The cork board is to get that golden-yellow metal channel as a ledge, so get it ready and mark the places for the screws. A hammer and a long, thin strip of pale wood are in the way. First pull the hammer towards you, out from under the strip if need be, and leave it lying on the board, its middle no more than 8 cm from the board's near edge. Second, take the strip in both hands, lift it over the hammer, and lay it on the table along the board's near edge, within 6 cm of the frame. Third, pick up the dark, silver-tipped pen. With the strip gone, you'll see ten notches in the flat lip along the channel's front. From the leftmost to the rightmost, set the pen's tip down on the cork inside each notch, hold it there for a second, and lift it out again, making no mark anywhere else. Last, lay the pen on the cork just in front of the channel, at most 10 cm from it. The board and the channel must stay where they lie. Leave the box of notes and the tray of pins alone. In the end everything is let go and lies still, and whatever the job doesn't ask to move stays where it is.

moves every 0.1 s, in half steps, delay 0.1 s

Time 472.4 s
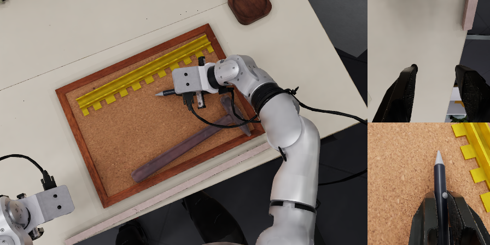C578 R496704314431573498481485597012e544648279 L429686243495600497546500411040e427632201

R486496513503506508490
R486496513503504508490
R490494513501506507490
R493492512502506505490
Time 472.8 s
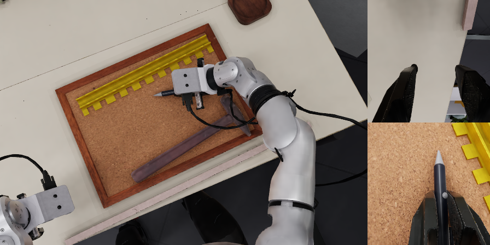C578 R495706314430571498482485597012e542651278 L429686243495600497546500411040e427632201

R493492510501506503490
R493492510
R493492510
R493492510
R494492508
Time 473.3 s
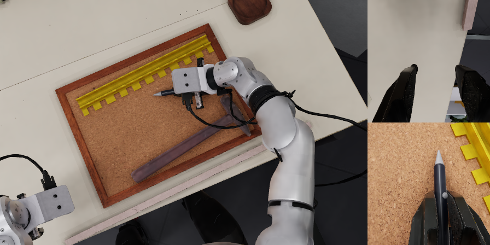C578 R494706315429571498483485597012e542651278 L429686243495600497546500411040e427632201

R495492507
R494494504
R495494502
R496494500
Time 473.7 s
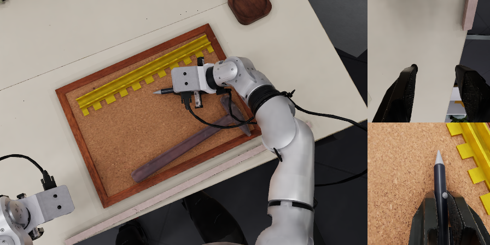C578 R494706315429571500485485598012e542651278 L429686243495600497546500411040e427632201

R497494501
R497494501
R499496502
hold
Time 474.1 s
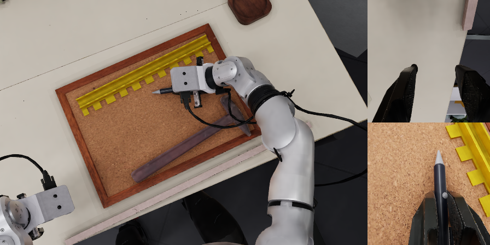C578 R494706315429570500485485598012e542651278 L429686243495600497546500411040e427632201

hold
hold
R502498501502500501525
R502498501502500501525
R504478500500500500519
